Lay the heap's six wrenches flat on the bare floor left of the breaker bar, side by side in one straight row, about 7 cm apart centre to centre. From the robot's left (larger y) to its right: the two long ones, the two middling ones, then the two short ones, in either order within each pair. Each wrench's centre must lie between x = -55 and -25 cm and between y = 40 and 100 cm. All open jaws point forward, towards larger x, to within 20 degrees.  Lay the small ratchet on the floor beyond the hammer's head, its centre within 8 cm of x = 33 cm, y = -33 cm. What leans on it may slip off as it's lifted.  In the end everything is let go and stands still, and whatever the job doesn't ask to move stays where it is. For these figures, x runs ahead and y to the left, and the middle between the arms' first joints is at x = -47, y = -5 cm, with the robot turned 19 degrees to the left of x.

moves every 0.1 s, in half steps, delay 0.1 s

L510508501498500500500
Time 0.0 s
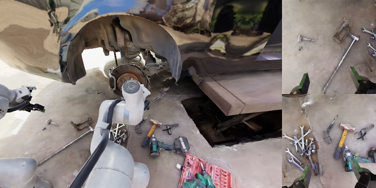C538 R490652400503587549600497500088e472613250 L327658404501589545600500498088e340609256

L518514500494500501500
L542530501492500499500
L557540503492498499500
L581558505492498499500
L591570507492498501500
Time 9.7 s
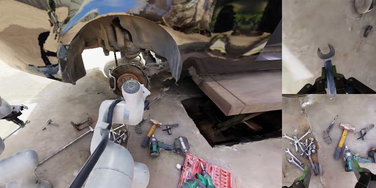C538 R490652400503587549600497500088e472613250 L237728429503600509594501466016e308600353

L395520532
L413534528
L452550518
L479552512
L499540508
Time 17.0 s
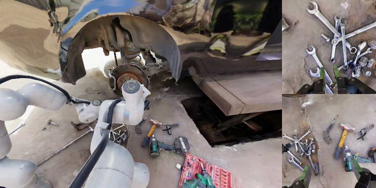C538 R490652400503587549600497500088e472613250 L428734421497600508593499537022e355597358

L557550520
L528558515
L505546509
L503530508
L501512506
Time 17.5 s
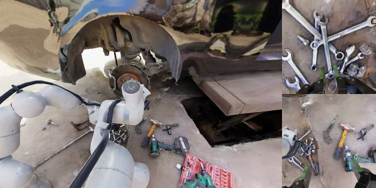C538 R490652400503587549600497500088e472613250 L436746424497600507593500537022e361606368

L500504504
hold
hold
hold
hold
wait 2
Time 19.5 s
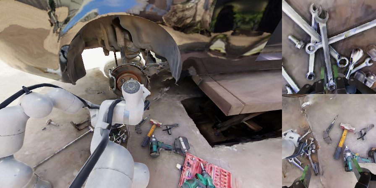C538 R490652400503587549600497500088e472613250 L436755423496600508592500538015e365612372

L500498500500500500490
L500498500500500500490
L500498500500500500491
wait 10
L500488498
L500476498
L496450496
L493434495
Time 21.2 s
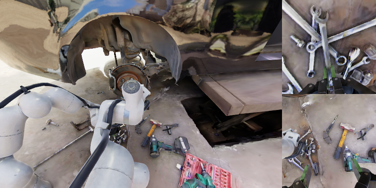C538 R490652400503587549600497500088e472613250 L436750423496600508592500538010e363607368

L466418488
L443412480
L398438474
L373466468
L363490466498504496491
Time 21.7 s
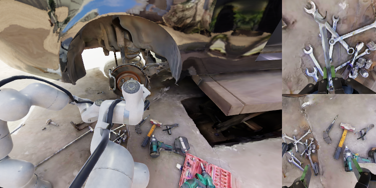C538 R490652400503587549600497500088e472613250 L417733418495600508592502538010e354594352

L368488469500510496491
L370486471500512498491
L370486471498514498491
L368488473498516498491
L366488477500516498491
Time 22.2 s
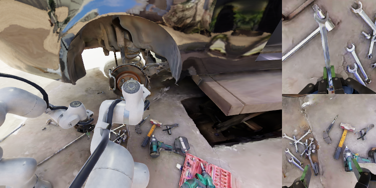C538 R490652400503587549600497500088e472613250 L382730411497600506596501528010e348586331

L366492477500518498491
L365494482498518498491
L363494486498520498491
L363494486498520498491
L364494488498520498491
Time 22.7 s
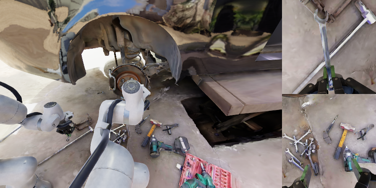C538 R490652400503587549600497500088e472613250 L346728406498600505599501511010e344584319

L364496490498520500491
L362498492498522500491
L360500492498522500491
L359502496498520500491
L359502498496520500491
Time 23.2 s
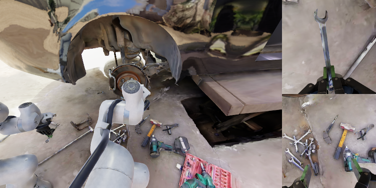C538 R490652400503587549600497500088e472613250 L314727403499600504600501494010e338584319

L361502500496520500491
L361502500498520500491
L363504498498518500491
L367504497498516498491
L375502501498516498491
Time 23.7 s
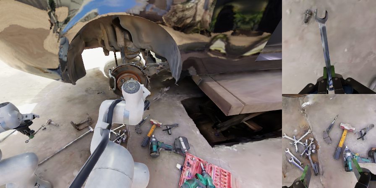C538 R490652400503587549600497500088e472613250 L278728402499600501597501477010e328585329

L385502501498516500491
L399508500498512500491
L405512499498510498491
L423530499500506498491
L438542501
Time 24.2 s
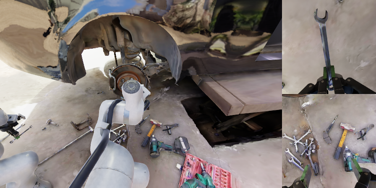C538 R490652400503587549600497500088e472613250 L249730401500600500594500466010e318591341

L466552504
L478552505
L493544505
L494538503
L496524502
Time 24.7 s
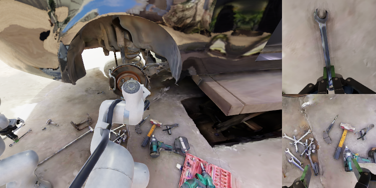C538 R490652400503587549600497500088e472613250 L244743401500600500594499465010e311596350

L496518502
L496508500
L496504500
L496500500
hold
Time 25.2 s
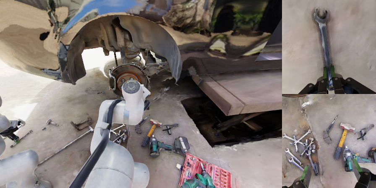C538 R490652400503587549600497500088e472613250 L244745401500600500594500465010e310597352

hold
hold
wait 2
L500500500500500500515
L500498500500500500515
L500488502500500500515
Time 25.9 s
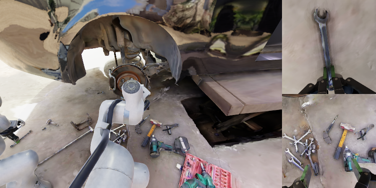C538 R490652400503587549600497500088e472613250 L244744401500600500594500465019e311597350

L500476500498500500506
L506448499
L512428497
L556430497
L598446495
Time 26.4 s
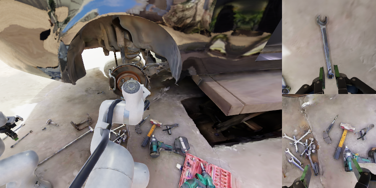C538 R490652400503587549600497500088e472613250 L247731402501600500594499465025e316592344

L635476500
L641492500500502502500
L643504499500506502500
L643502501500508502500
L643498501500510502500
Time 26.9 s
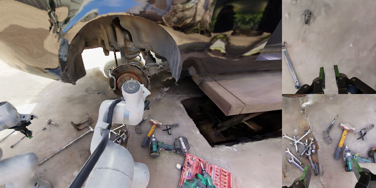C538 R490652400503587549600497500088e472613250 L284729403500600500592499461025e329585330

L643498499500510502500
L643500501500510502500
L643500503500512500500
L642500510500514500500
L642502512500514500500
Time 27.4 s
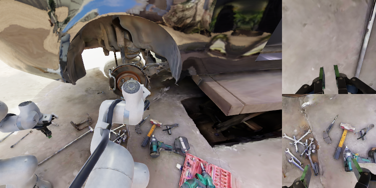C538 R490652400503587549600497500088e472613250 L318728404500600500587500451025e337584322

L643502517498514502500
L643504519498514500500
L640506528498514500500
L639508532498514500500
L639508538500516500500
